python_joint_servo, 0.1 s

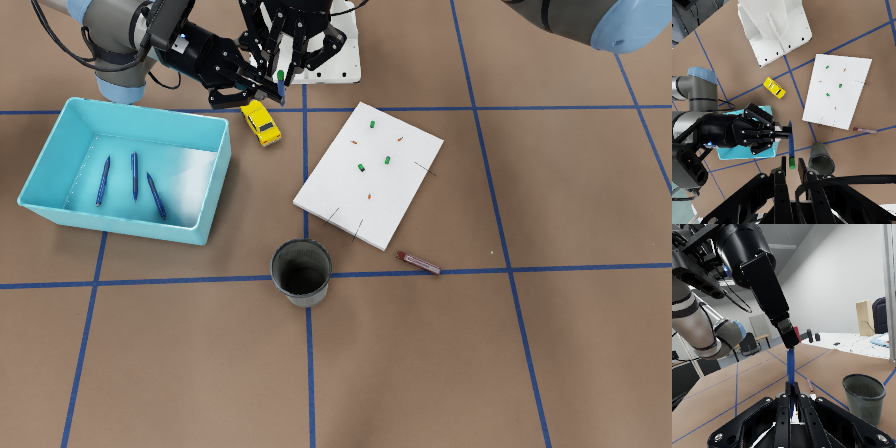R joints 22 -72 99 3 83 31, 387 -49 273, 41 89 -20, 84 -46 -28, 9. L joints -35 -148 -109 -71 -115 131, 415 -36 349, 9 -25 -96, 41 89 -20, 24. Camera 847 -9 802, -41 7 -91, 6 100 5
right.servo_j([0.376, -1.253, 1.724, 0.044, 1.449, 0.544])
right.gripper.move(0.009)
left.servo_j([-0.617, -2.589, -1.904, -1.241, -2.013, 2.281])
left.gripper.move(0.024)

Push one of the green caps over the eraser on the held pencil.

right.gripper.move(0.000)
left.servo_j([-0.571, -2.536, -1.957, -1.319, -1.897, 2.235])
